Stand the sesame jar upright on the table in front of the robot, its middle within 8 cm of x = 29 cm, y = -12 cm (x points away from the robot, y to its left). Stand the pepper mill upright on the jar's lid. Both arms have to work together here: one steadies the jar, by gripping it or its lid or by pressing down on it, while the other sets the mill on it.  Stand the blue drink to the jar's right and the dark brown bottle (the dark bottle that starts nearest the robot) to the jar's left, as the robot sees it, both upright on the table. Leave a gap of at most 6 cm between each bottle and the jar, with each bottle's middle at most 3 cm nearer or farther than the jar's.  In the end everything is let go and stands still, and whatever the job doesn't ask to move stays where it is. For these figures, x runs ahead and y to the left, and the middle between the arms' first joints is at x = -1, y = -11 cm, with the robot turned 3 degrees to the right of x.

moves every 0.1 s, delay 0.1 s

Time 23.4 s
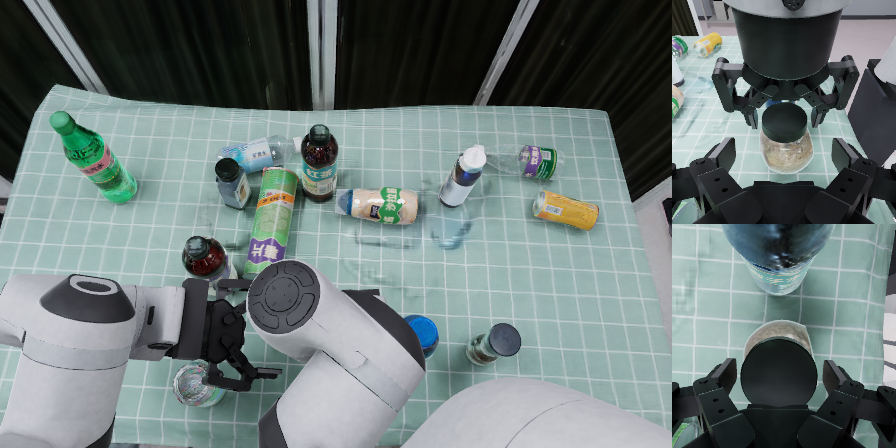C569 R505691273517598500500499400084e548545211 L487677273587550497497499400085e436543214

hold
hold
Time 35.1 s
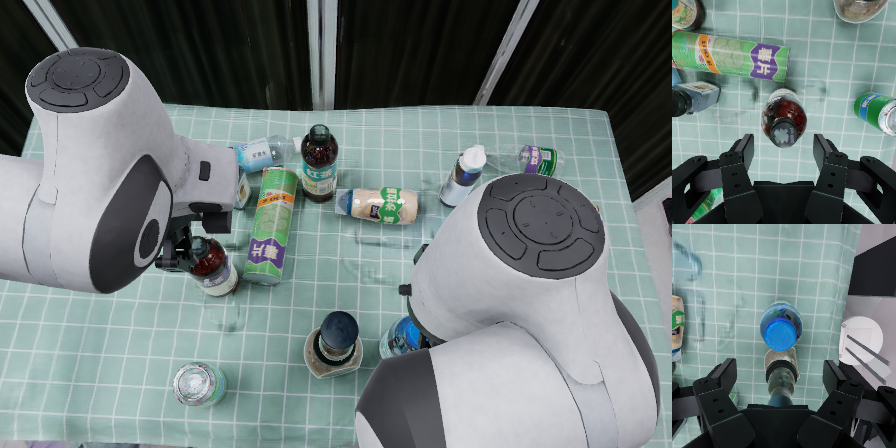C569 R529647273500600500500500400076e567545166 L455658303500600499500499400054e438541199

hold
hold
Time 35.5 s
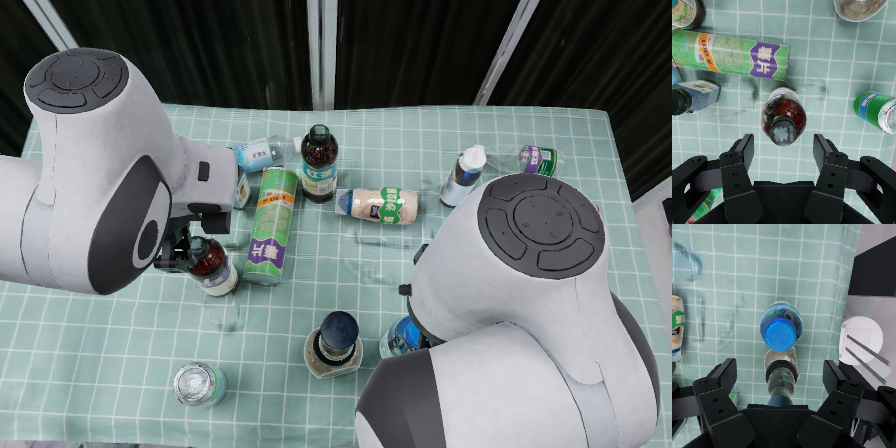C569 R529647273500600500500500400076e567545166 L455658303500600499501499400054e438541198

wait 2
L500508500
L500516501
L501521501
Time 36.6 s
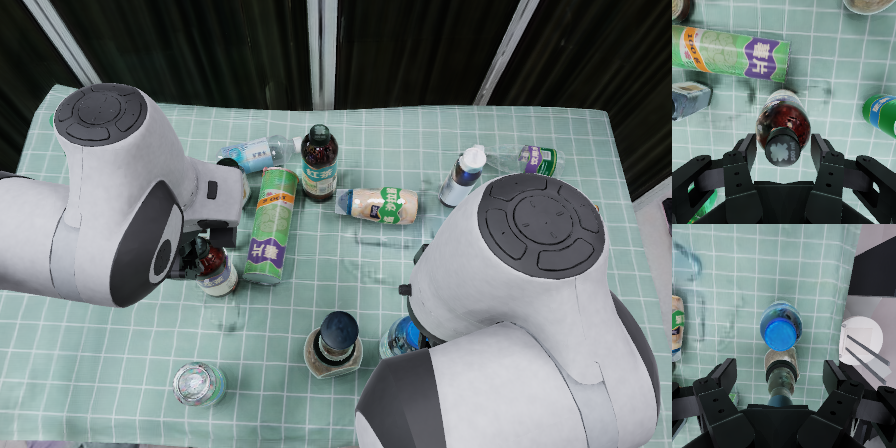C569 R529647273500600500500500400076e567545166 L455668303500600500501500400034e439542204

L500500501500500500461
L500494501500500500471
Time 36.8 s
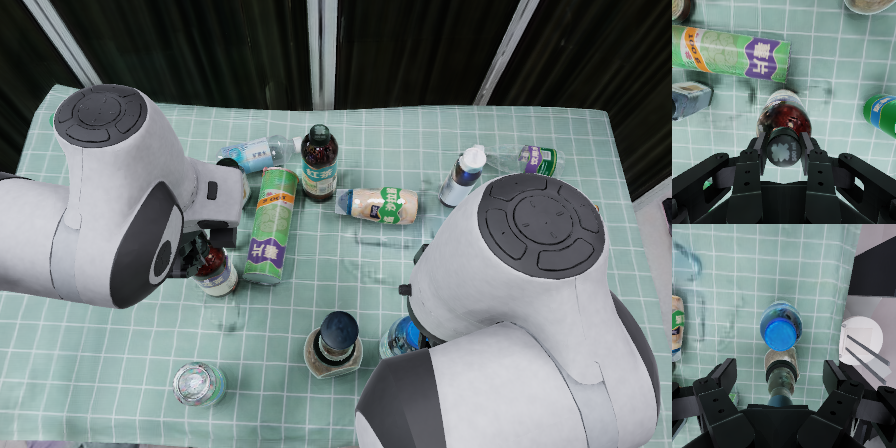C569 R529647273500600500500500400076e567545166 L455667303500600500501500400028e439542204

L500488501500500500473
L500482501500500500473
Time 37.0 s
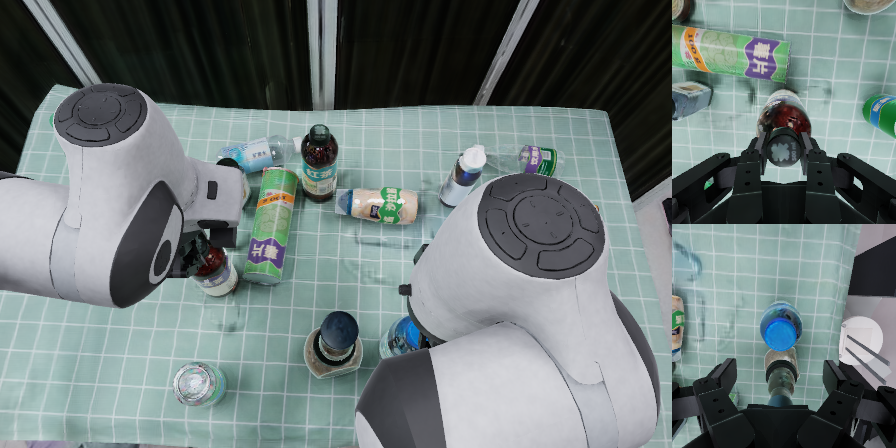C569 R529647273500600500500500400076e567545166 L455666303500600500501500400028e439542203

L500480501500500499473
L500489500
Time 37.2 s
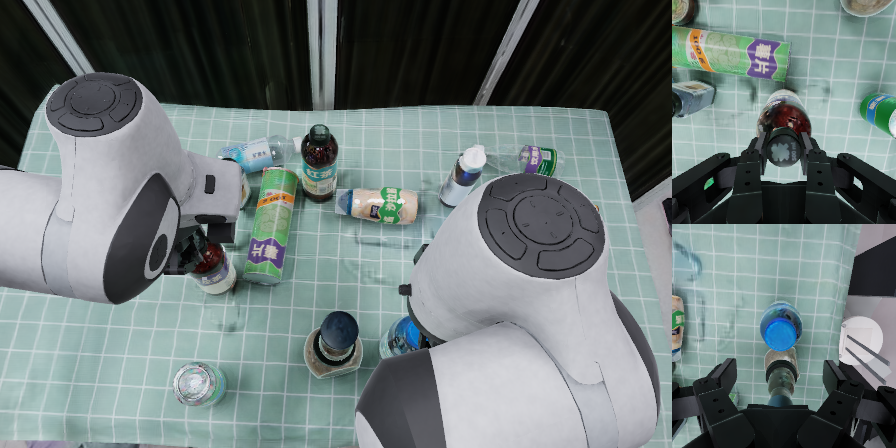C569 R529647273500600500500500400076e567545166 L455662303500600500501500400028e439541201

L500496501
L501500501
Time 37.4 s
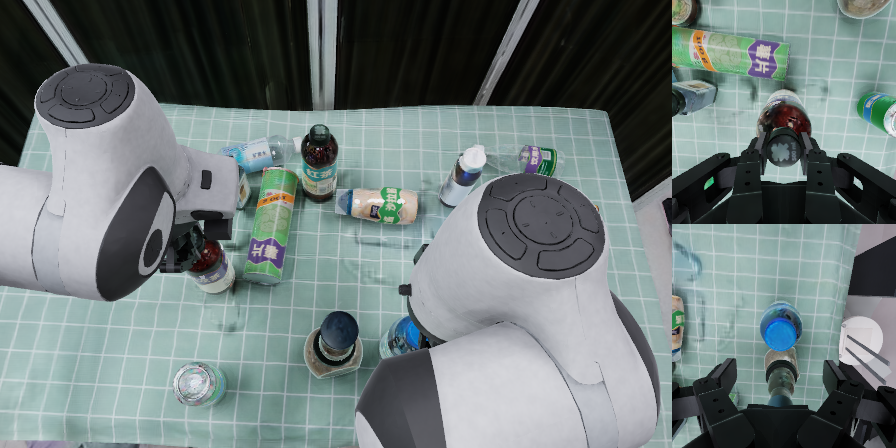C569 R529647273500600500500500400076e567545166 L455662303500600499501499400028e438541200

L501499502
L501498502
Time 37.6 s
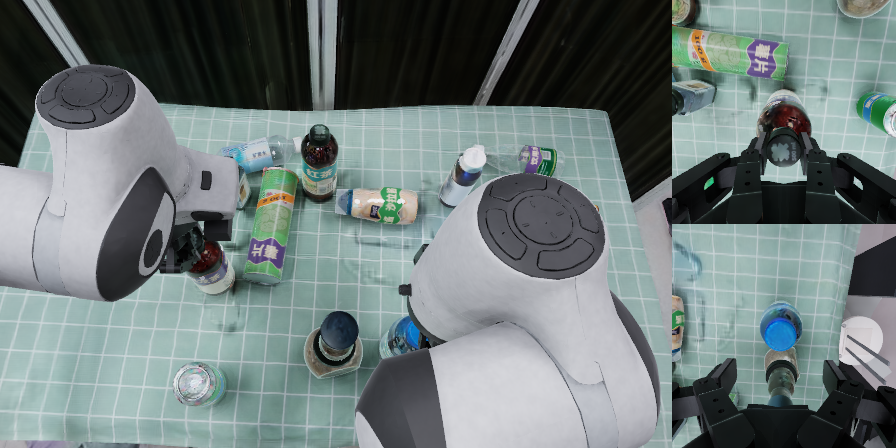C569 R529647273500600500500500400076e567545166 L455662303500600500501500400028e438541201

L501498502
hold
hold
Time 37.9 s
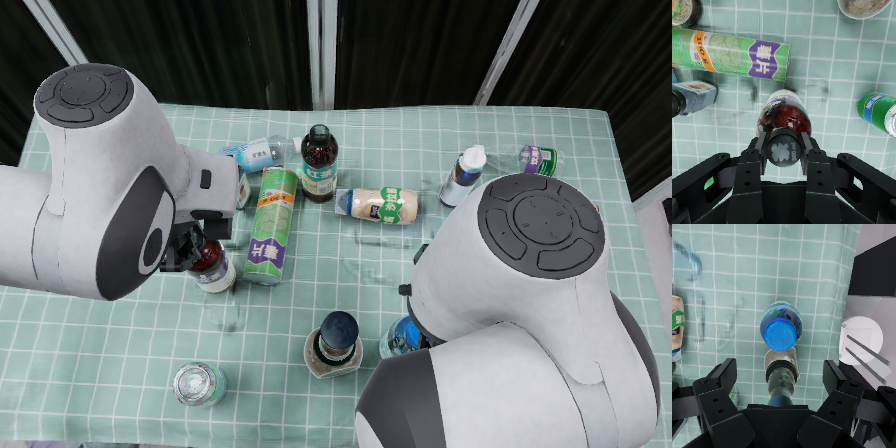C569 R529647273500600500500500400076e567545166 L455661304501600500501500400028e438541201

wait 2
L500500494
L499500487
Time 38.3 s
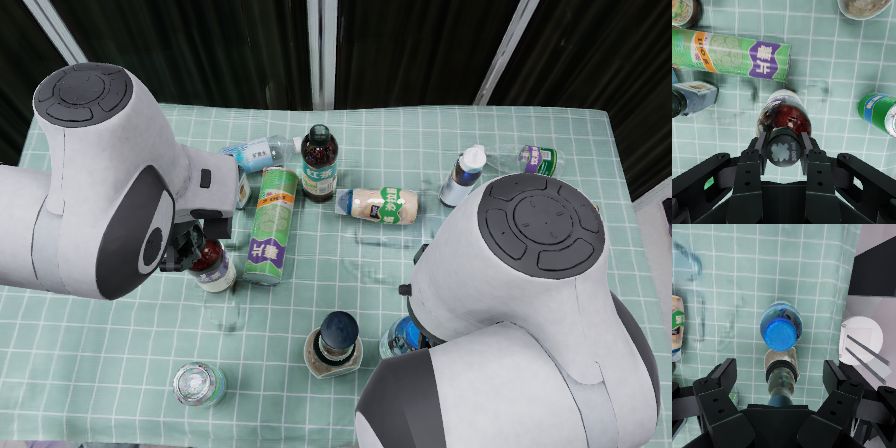C569 R529647273500600500500500400076e567545166 L455662302501600499501499400028e438541199

L501500472
L504499462
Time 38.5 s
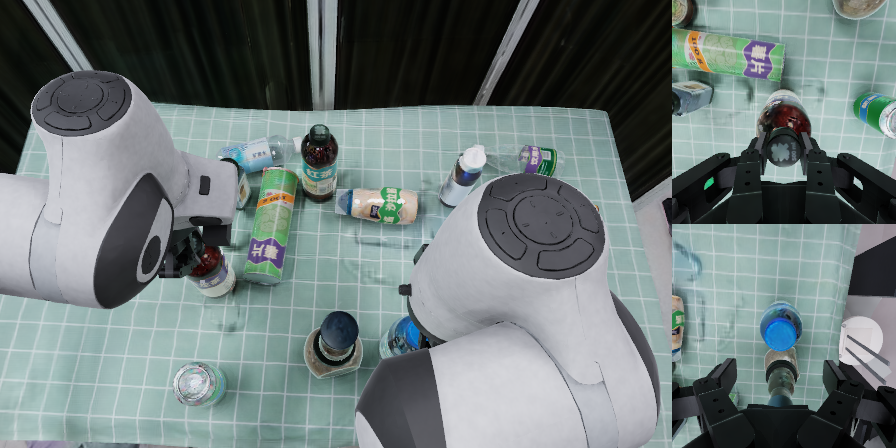C569 R529647273500600500500500400076e567545166 L455662299501600499501499400028e438541195

L513499459
L520499462
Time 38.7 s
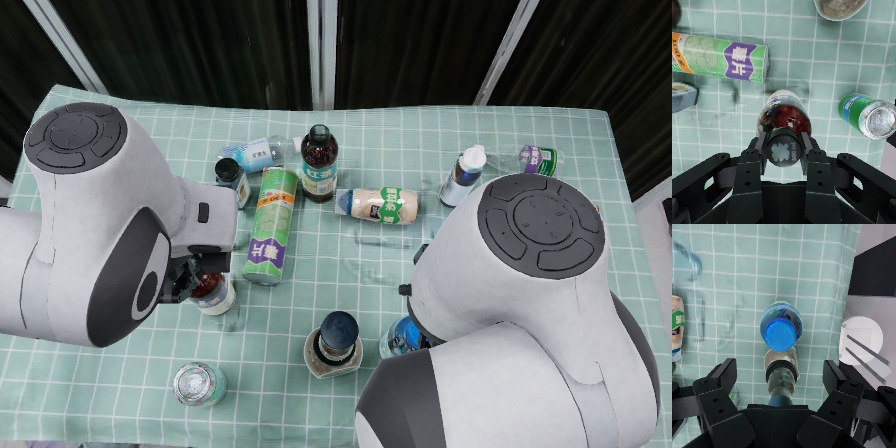C569 R529647273500600500500500400076e567545166 L457661290501600499500499400028e437542188

L531499468
L538499469
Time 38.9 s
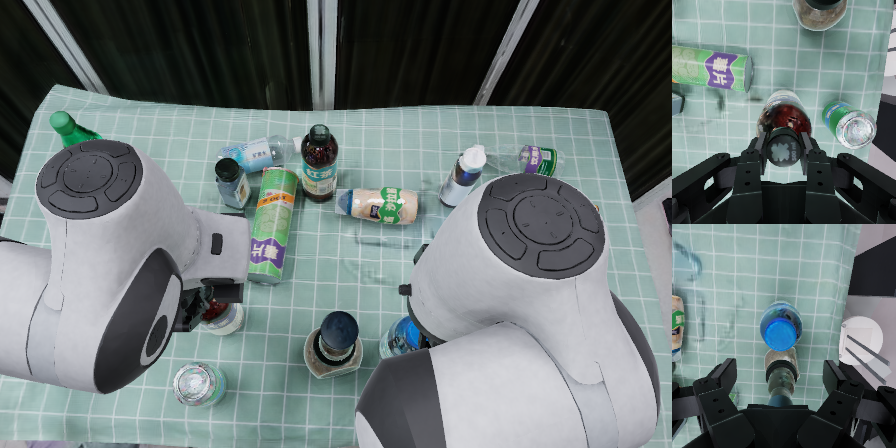C569 R529647273500600500500500400076e567545166 L463661283501600499500499400028e437543181

L539502474
L535505477
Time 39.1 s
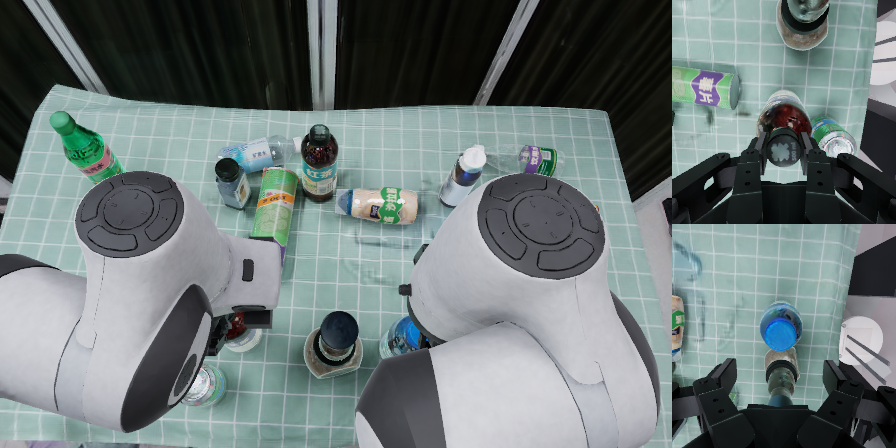C569 R529647273500600500500500400076e567545166 L473661275501600499500499400028e436544177

L520511487
L510514494
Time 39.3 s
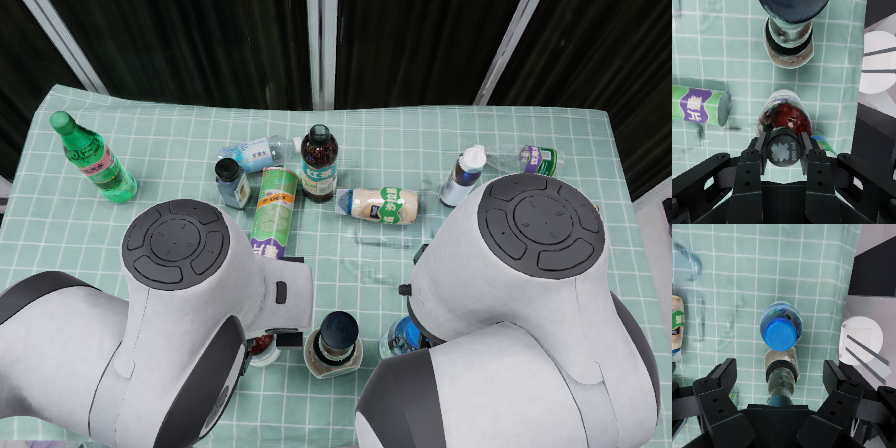C569 R529647273500600500500500400076e567545166 L477663273501600499500499400028e436544177

L502515500
L501513501
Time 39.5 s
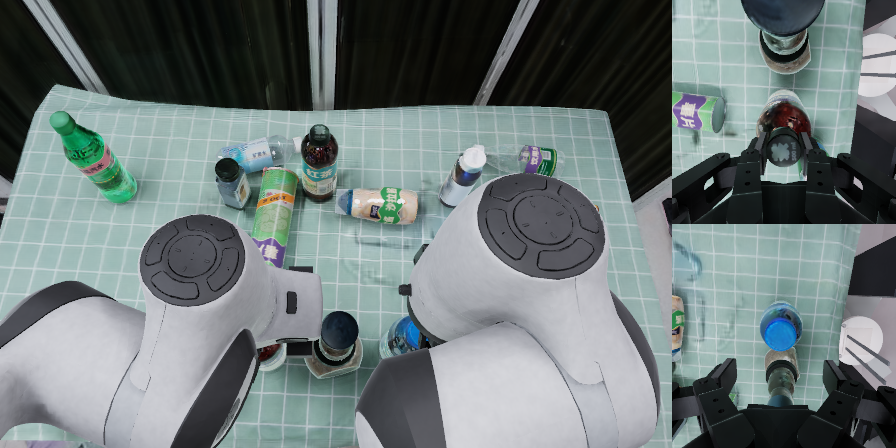C569 R529647273500600500500500400076e567545166 L478666272501600499500499400028e437543178

L500506501
hold
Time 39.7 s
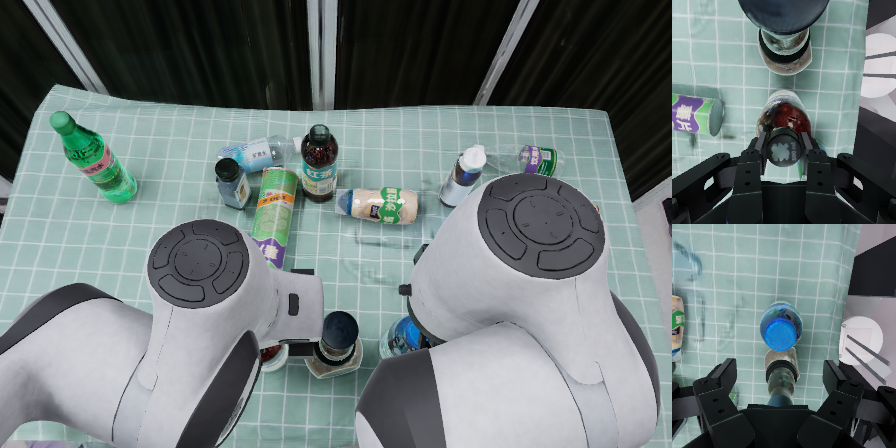C569 R529647273500600500500500400076e567545166 L478667273501600500500500400028e437543180

L499501499500499501527
L499501499500499501527
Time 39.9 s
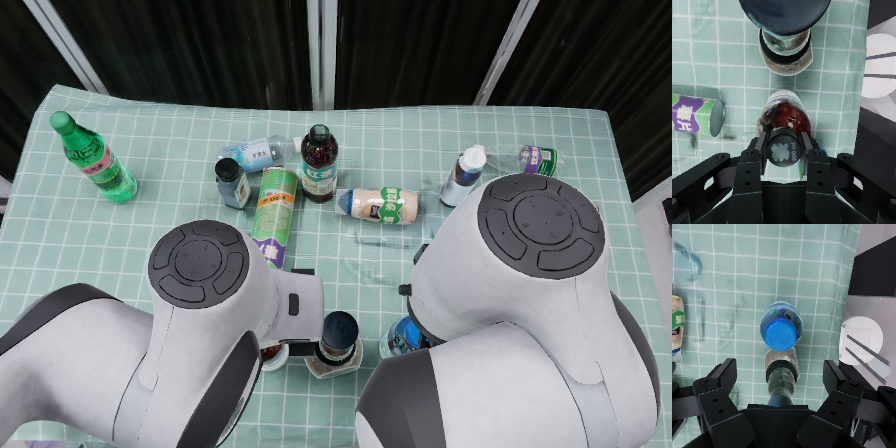C569 R529647273500600500500500400076e567545166 L478667273501600500501500400028e438543180

L499501500500500501527
L498501500500500500518
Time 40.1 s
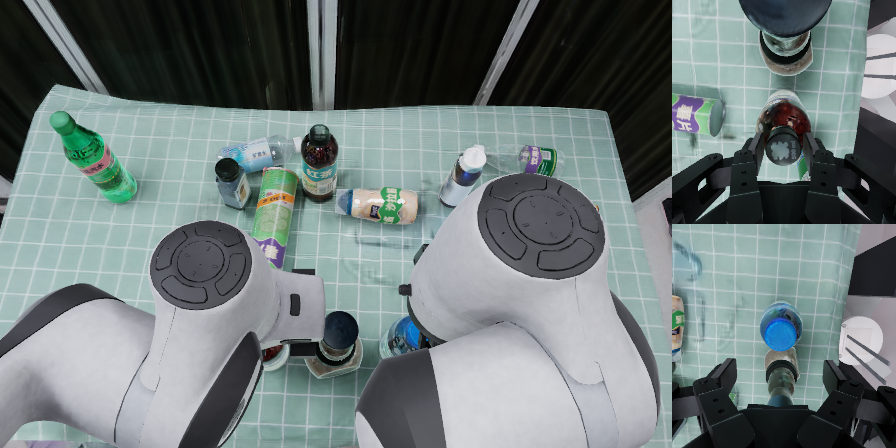C569 R529647273500600500500500400076e567545166 L478667273501600500501500400050e438543180

L499501500500500500508
hold
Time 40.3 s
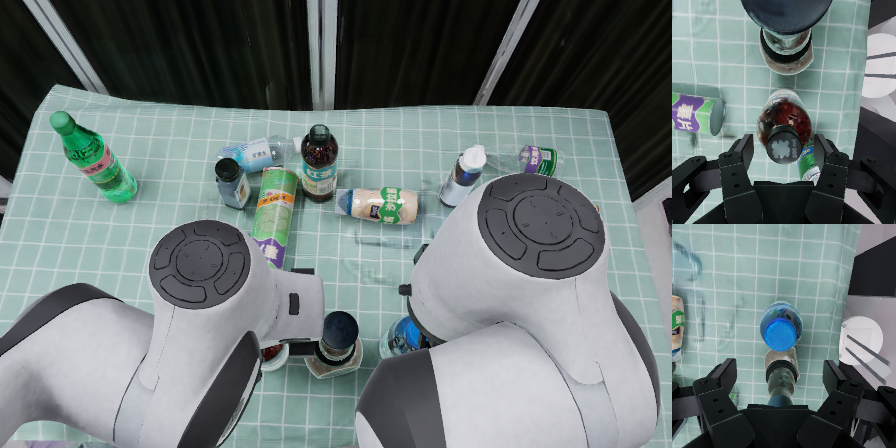C569 R529647273500600500500500400076e567545166 L478667273501600500501500400054e438543180

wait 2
L500493500
L500485500
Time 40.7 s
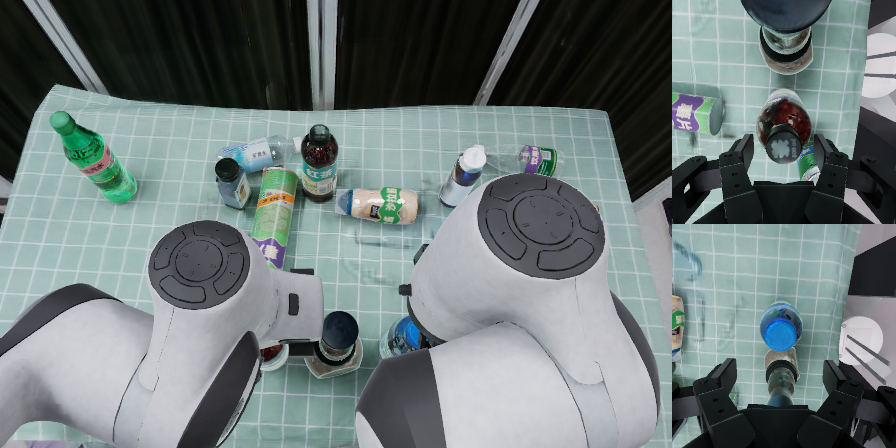C569 R529647273500600500500500400076e567545166 L478667273501600500501500400054e438543179

L498474499
L497470499
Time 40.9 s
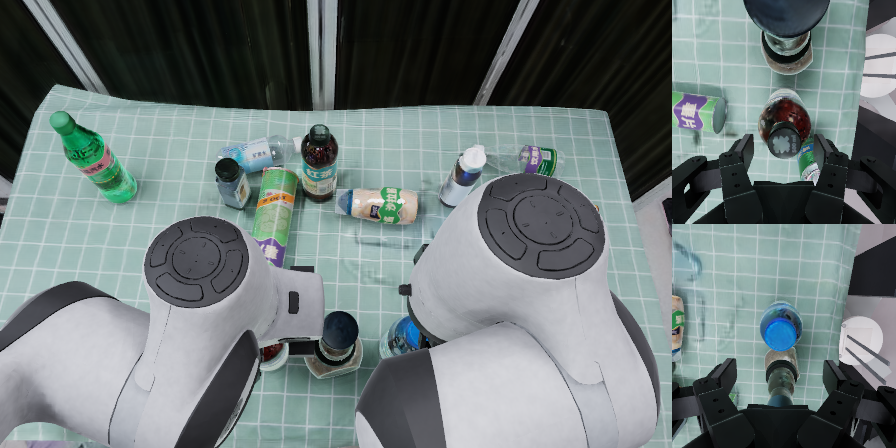C569 R529647273500600500500500400076e567545166 L478662273501600500501500400054e436544175

L491469499
L486470500
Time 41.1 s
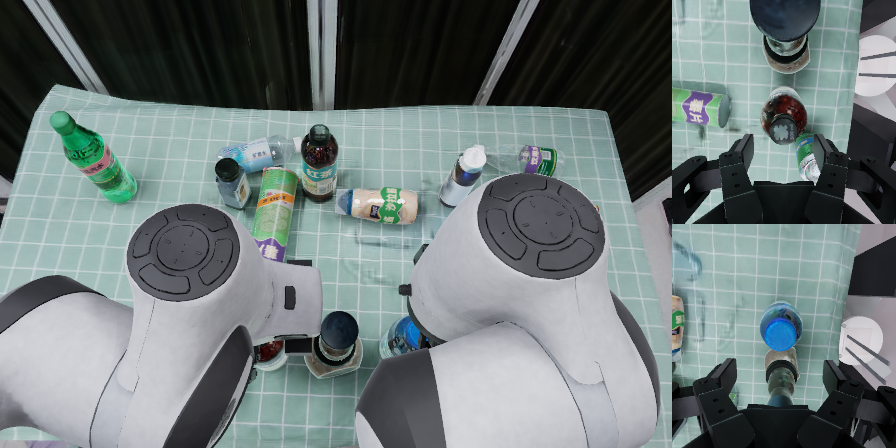C569 R529647273500600500500500400076e567545166 L477656273501600500501500400054e435545171

L484476500
L487482499
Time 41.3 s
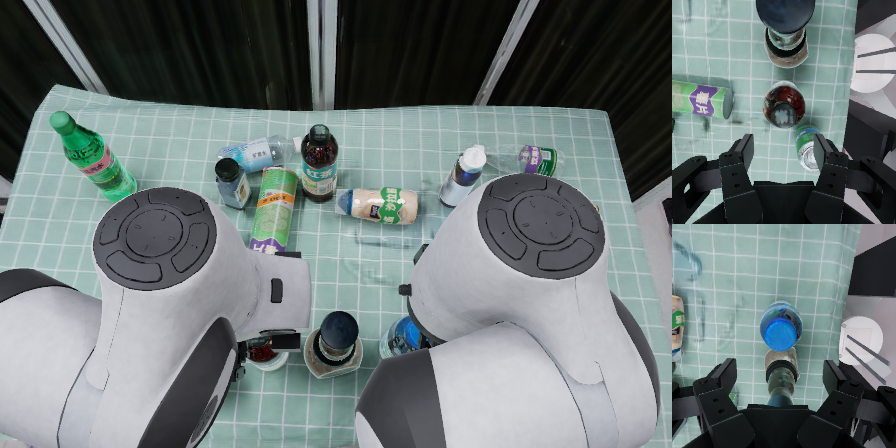C569 R529647273500600500500500400076e567545166 L473650273501600500501500400054e434547167

L493492499
L497497500
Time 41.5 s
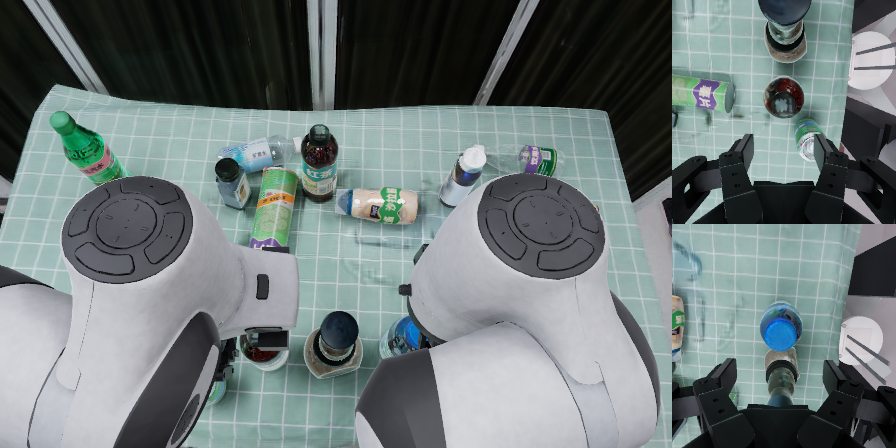C569 R529647273500600500500500400076e567545166 L472648273501600500501500400054e433547165

hold
hold
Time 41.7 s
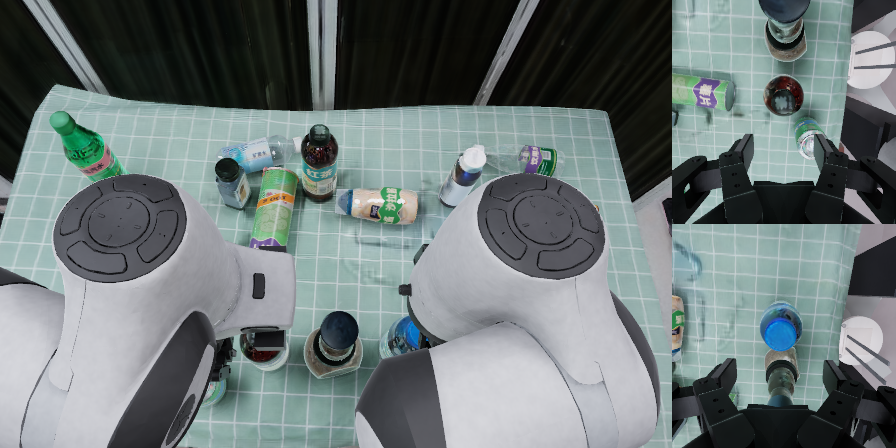C569 R529647273500600500500500400076e567545166 L472648273501600500501500400054e433548165

hold
hold
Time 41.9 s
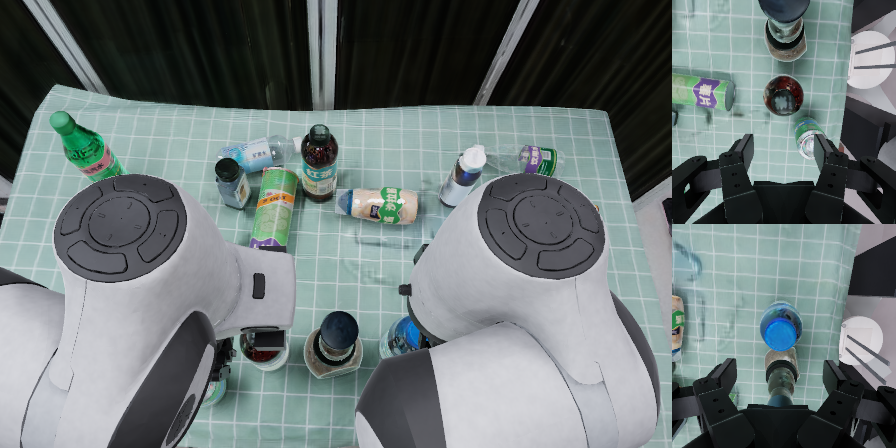C569 R529647273500600500500500400076e567545166 L471648273501600500501500400054e433548165

hold
hold
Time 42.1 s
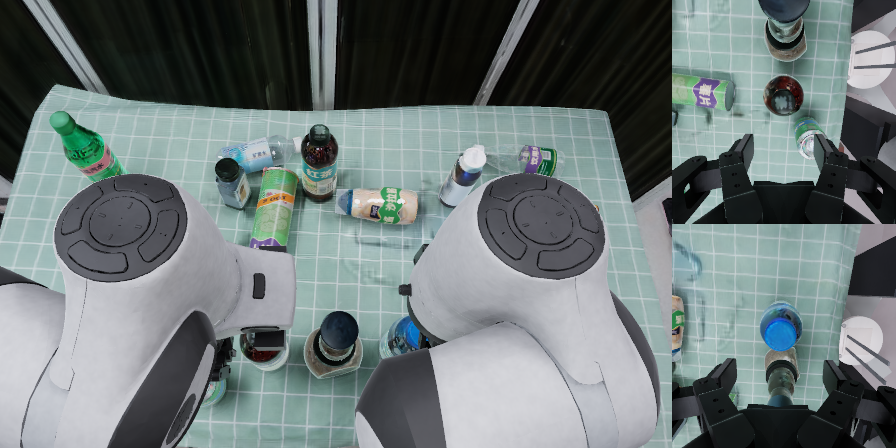C569 R529647273500600500500500400076e567545166 L472648273501600500501500400054e433547165

hold
hold
